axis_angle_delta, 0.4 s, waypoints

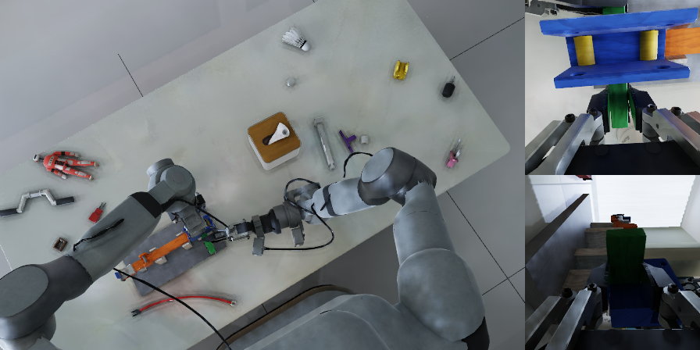R 343 54 81, 22 97 1, 1 -1 100, 32. L 422 58 80, 2 0 -100, -4 100 0, 18. Camera 143 0 1365, 21 -12 -97, -48 -88 0

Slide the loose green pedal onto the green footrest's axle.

right position: 0.3 -0.1 -0.2; rotation: -0.80 -0.22 -0.56 0.6; gripper: 0.0
left position: -0.6 -0.1 -0.3; rotation: 0.05 0.96 -0.28 0.8; gripper: 0.0
